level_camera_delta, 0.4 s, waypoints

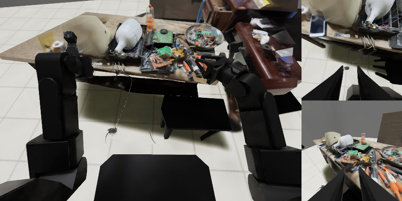R 190 320 363, -60 11 80, 80 7 59, 29. L -247 355 346, -3 77 64, 100 0 5, 31. Base. Camera 475, 0 86 50, 100 0 0

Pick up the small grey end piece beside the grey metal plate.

R500500500500500500501 L500500500500500500501 B520498500
